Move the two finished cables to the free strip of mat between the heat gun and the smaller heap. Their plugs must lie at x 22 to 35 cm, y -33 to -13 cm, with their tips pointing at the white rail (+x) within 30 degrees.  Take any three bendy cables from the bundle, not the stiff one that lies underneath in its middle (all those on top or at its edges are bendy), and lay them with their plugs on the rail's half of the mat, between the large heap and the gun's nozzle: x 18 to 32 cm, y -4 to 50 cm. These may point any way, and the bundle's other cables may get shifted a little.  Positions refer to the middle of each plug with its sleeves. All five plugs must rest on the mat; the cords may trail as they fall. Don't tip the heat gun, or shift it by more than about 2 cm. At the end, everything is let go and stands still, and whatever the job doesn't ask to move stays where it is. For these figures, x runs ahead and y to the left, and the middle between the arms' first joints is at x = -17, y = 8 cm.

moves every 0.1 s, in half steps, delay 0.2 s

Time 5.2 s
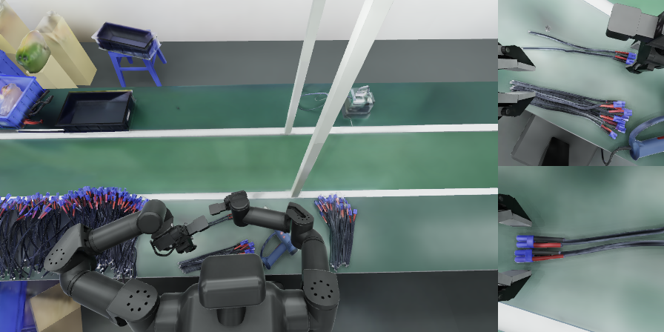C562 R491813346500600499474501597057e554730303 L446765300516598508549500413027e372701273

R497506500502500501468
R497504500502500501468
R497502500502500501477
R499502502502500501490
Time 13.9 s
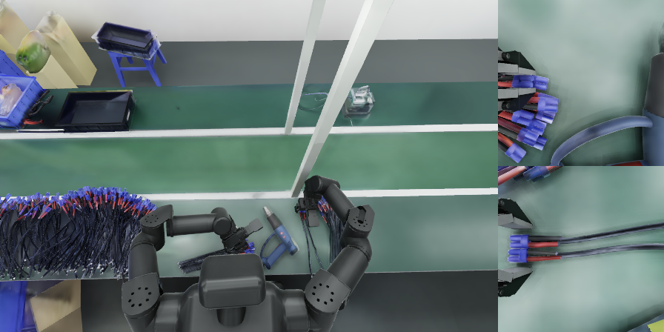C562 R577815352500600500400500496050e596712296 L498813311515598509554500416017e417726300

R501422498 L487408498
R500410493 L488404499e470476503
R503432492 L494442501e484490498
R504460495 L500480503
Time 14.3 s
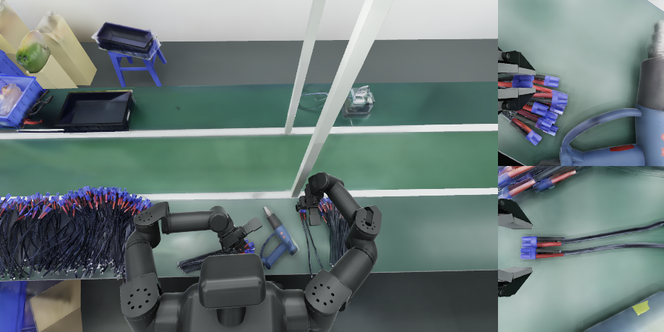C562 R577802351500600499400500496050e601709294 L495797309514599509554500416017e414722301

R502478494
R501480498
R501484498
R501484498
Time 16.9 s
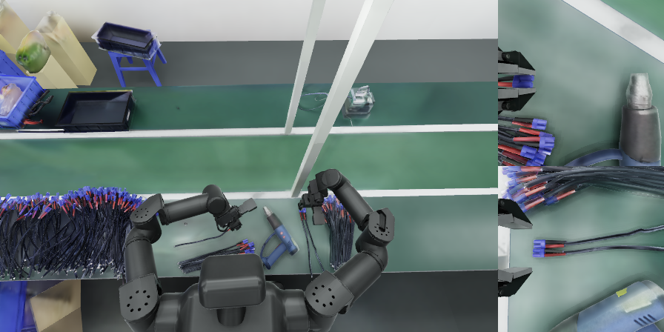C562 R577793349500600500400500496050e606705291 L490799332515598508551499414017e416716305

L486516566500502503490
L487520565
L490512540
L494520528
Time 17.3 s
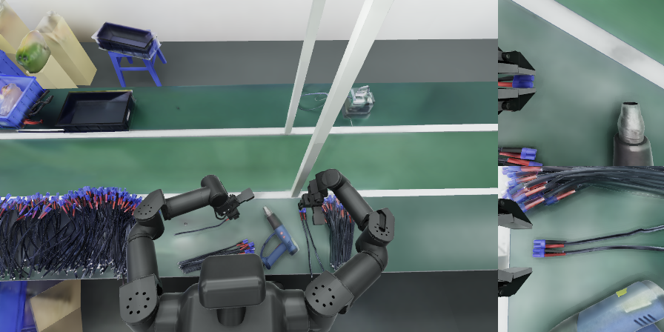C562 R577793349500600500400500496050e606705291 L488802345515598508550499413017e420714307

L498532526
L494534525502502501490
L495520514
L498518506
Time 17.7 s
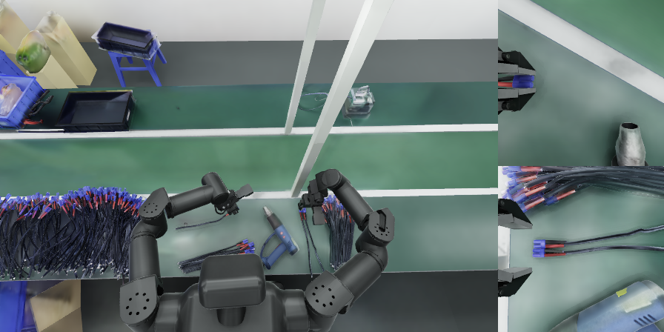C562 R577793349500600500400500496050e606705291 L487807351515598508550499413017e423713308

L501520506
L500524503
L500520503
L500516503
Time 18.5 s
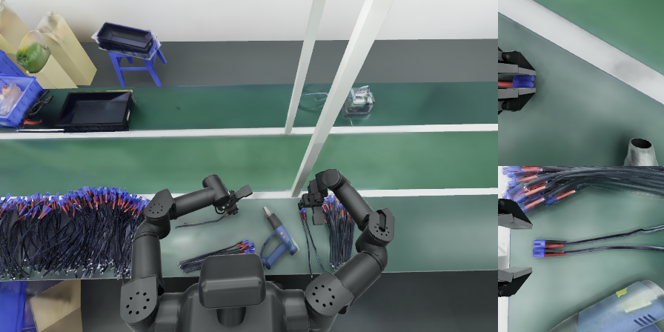C562 R577793349500600500400500496050e606705291 L486813352515599508550500413017e425715308

L500506500
L500504500
L500504500
L500504500
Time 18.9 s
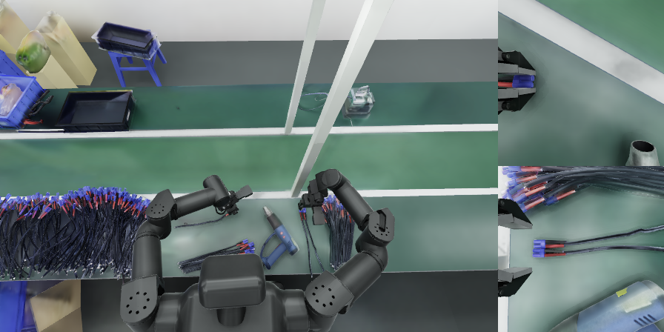C562 R577793349500600500400500496050e606705291 L486814352515599508549500413017e426716308

L500504500
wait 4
L500500500500500500514
L500500500500500500511
L500500500500500500509
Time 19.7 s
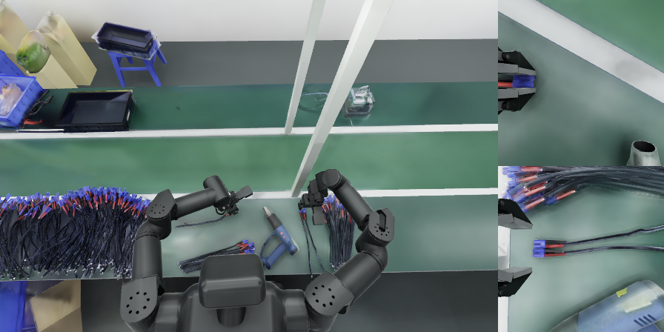C562 R577793349500600500400500496050e606705291 L486815352515599508549500413018e426716308

hold
hold
hold
hold
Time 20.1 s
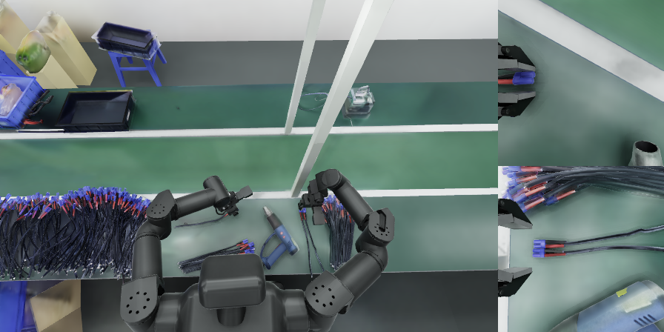C562 R577793349500600500400500496050e606705291 L486815352515599508549500413027e426715308

L501466498
L502436497
L513434482
L520450463
L527474440
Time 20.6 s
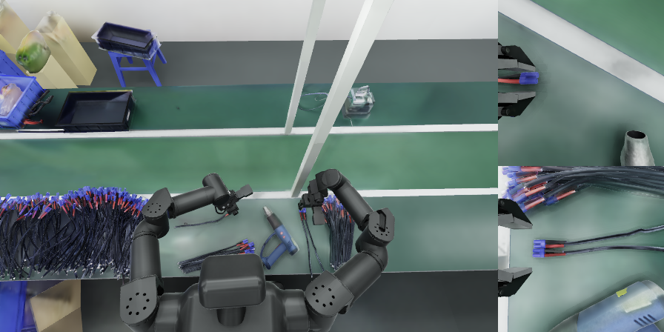C562 R577793349500600500400500496050e606705291 L487808351514599509549500413027e424714308

L528490436
L530498430
L530498433
L530500433
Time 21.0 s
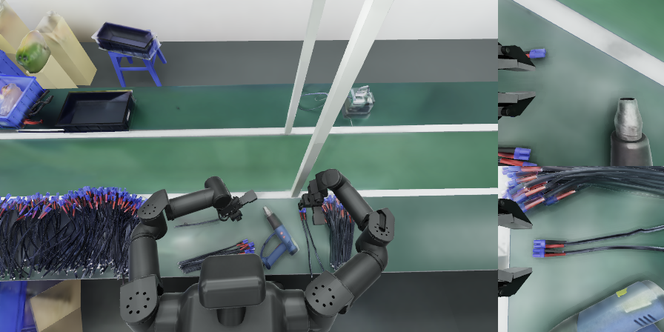C562 R577793349500600500400500496050e606705291 L492802339514598510550501413027e422716307

L530500430
L531498428
L534498431497502498500
L521500458
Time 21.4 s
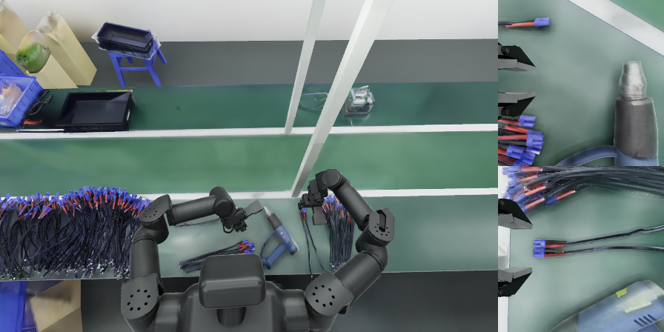C562 R577793349500600500400500496050e606705291 L498802326514599509550501413027e422721305

L517500463
L517500460
L520500453
L513500470
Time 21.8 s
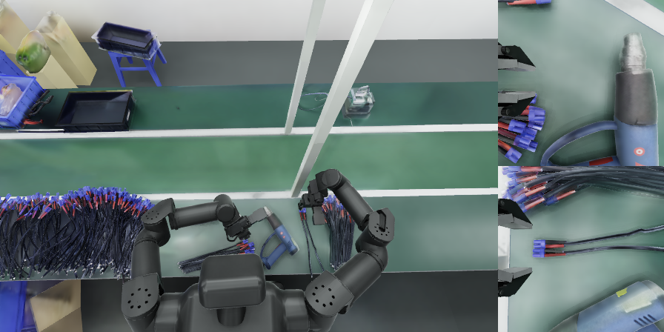C562 R577793349500600500400500496050e606705291 L501802319515598509549500413027e423723304

L509500477
L509502477
L511502476
L508500479
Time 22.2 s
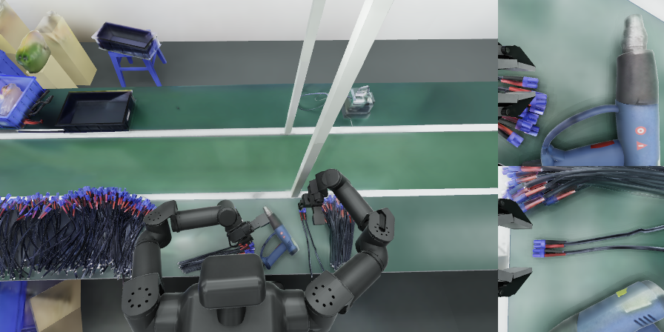C562 R577793349500600500400500496050e606705291 L504801313515598509549500413027e423725303

L506500482
L506500482
L506502482500502500500
L508502483
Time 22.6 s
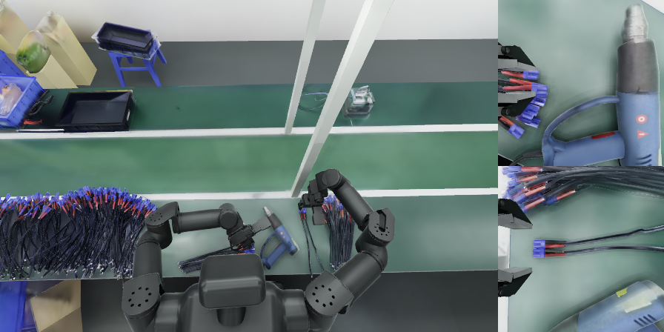C562 R577793349500600500400500496050e606705291 L505801310515598508549500413027e424726302

L505502486
L504500491
L502500494
L501500496
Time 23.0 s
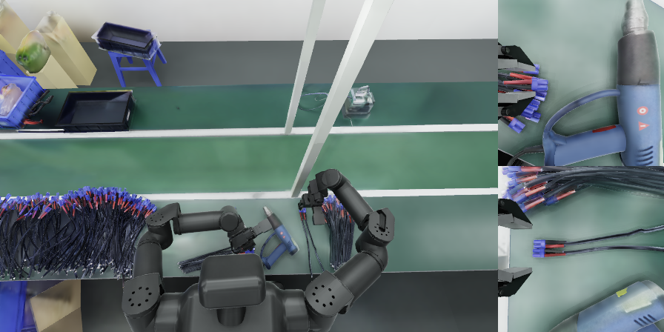C562 R577793349500600500400500496050e606705291 L506801308515598509549500413027e425727302

L501500496
L501500496
hold
hold
hold
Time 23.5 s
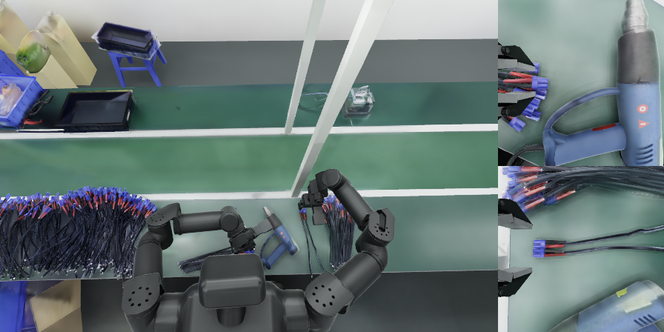C562 R577793349500600500400500496050e606705291 L506801308515598508548500413027e425727302

hold
L502518501
L506536502
L506540502
L504534501
L503532502
L503534502
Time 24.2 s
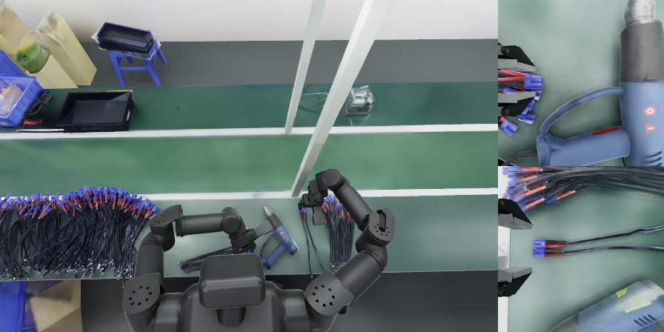C562 R577793349500600500400500496050e606705291 L508807308515598508548500412027e427729301

L503524502
L502514501
L502504501500500500482
L500502500500500500482
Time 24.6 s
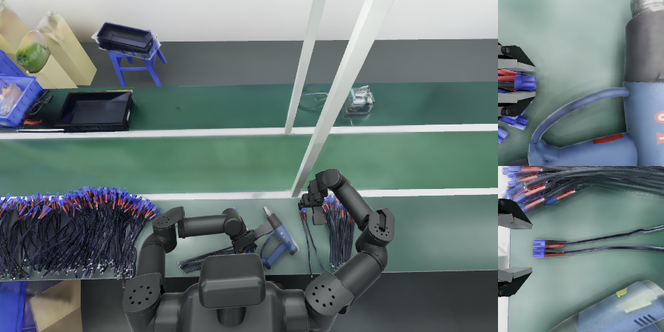C562 R577793349500600500400500496050e606705291 L508813308515598508548500412027e428731300

L500500500500500500487
L499500502500500500492
L499500502500500500492
L499500502500500500492
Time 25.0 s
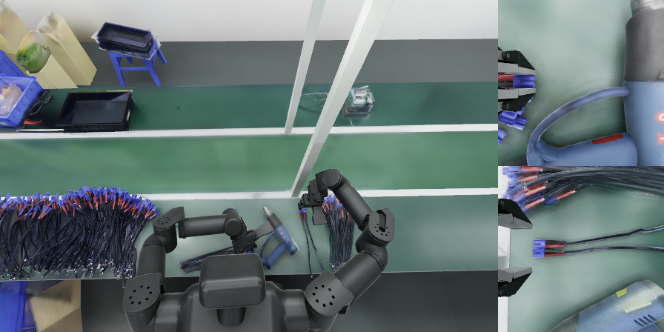C562 R577793349500600500400500496050e606705291 L509813308515598508548500412018e428731300

L494466498
L488432496
L488408499
L487404500e476478509
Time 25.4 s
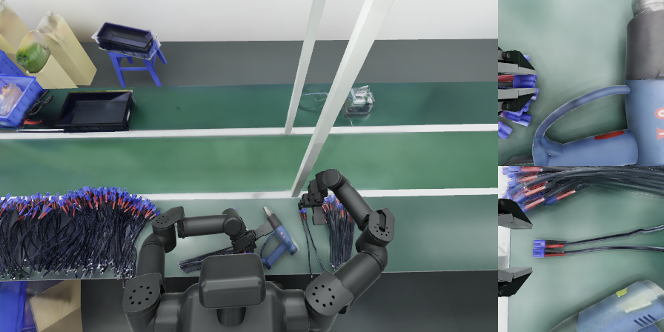C562 R577793349500600500400500496050e606705291 L507807307515599507548499412018e427730300

L493442502e486490502
L499480504
hold
hold
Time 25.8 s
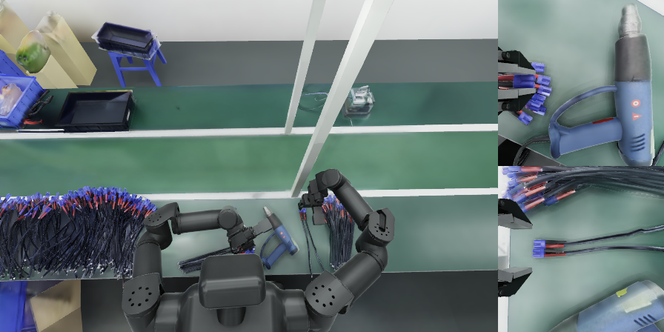C562 R577793349500600500400500496050e606705291 L506795307515598508548500412018e424727302

hold
L493502527500504500490
L485508551
L480508570503504500490
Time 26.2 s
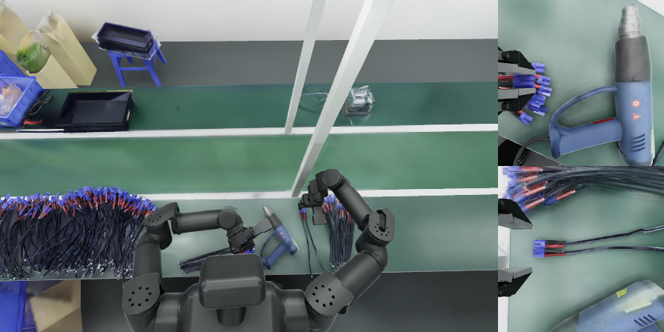C562 R577793349500600500400500496050e606705291 L505795307515599508547499412018e423726302

L480510570500506500490
L480510570500504500490
L484508572502504501490e503460522
L483508570502506501490e504452525
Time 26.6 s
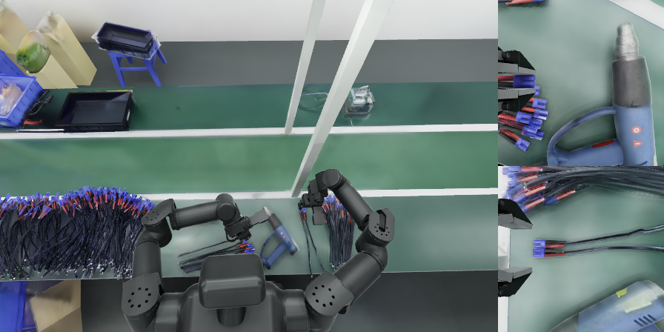C562 R577793349500600500400500496050e606705291 L501798321516598507543499410018e424722304

L480508575503506502490
L479514569502506501490
L481518566502506501490
L489512539
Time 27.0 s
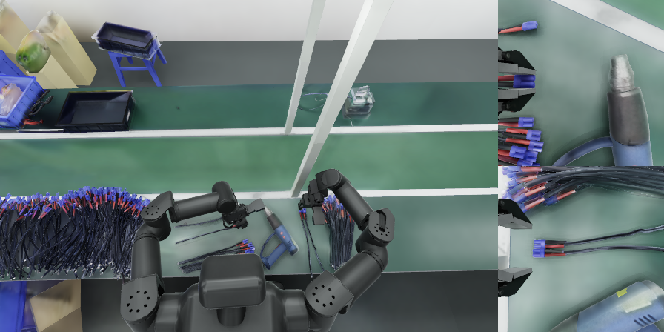C562 R577793349500600500400500496050e606705291 L498801335517598506539499408018e425716308

L493522527
L495532524500502500490
L491534526
L495520516
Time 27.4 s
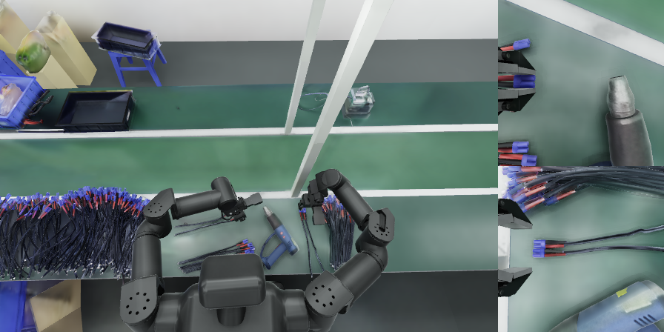C562 R577793349500600500400500496050e606705291 L496805342516598506538499407018e426714309

L498518506
L500520503
L500522500
L500520500
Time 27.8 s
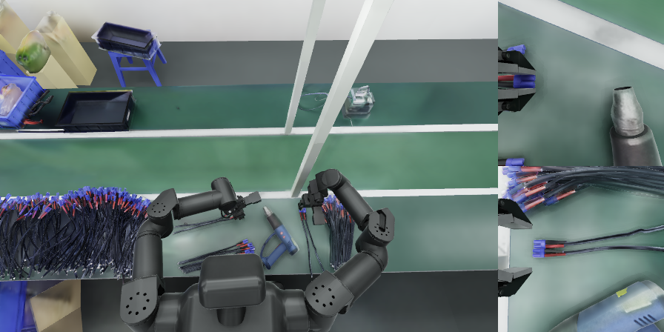C562 R577793349500600500400500496050e606705291 L495809344516599506538500407018e428715309

L500518500
L500516500
L502516501
L502516501
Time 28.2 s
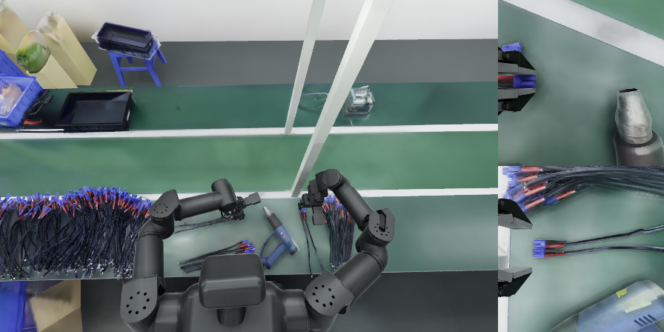C562 R577793349500600500400500496050e606705291 L495812345516599506538500407018e429716308

L501510498
L501506498
hold
hold
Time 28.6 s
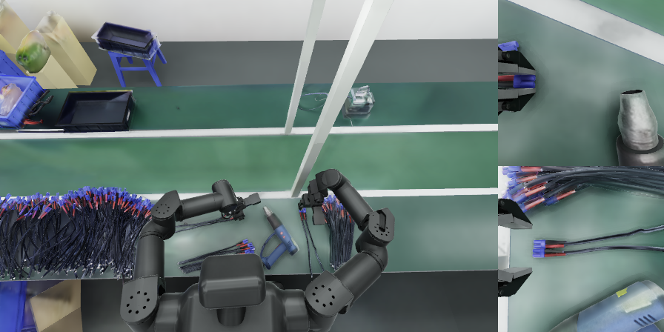C562 R577793349500600500400500496050e606705291 L495814345516599506538500407018e430717308

hold
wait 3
L501500498501502498514
L501500498501502498510
L498500499500500500507
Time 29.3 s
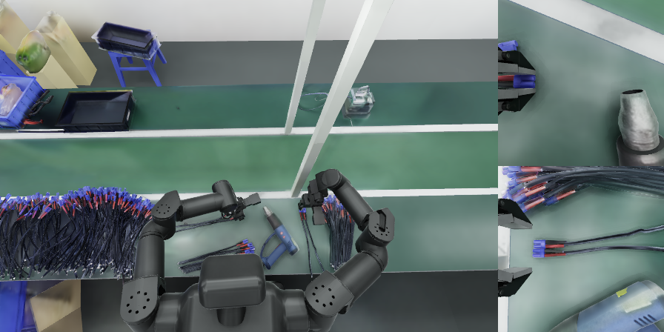C562 R577793349500600500400500496050e606705291 L495814345516598507537500407019e430717308

hold
hold
hold
L500470497
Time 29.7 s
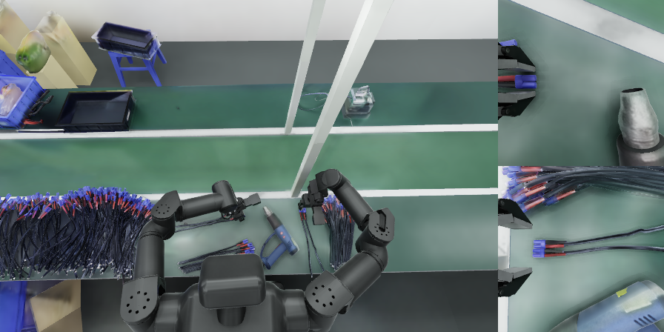C562 R577793349500600500400500496050e606705291 L495815345516598507537500407027e429716308

L501440496
L506434485501506498500
L509446467501510498500
L510472446500514500500
L513488442501516498500
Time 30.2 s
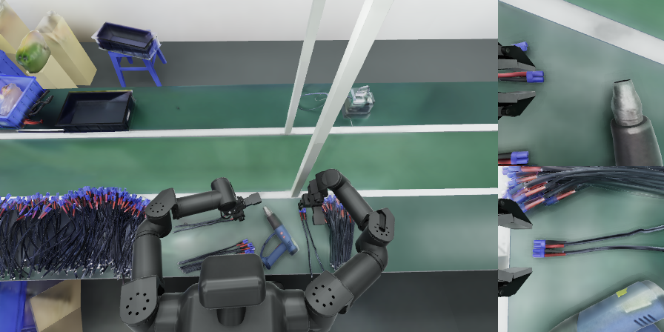C562 R577793349500600500400500496050e606705291 L496804340516599505534500406027e426714309

L513498435500516500500
L510500433500516500500
L511502431498516499500
L508502432499516502500
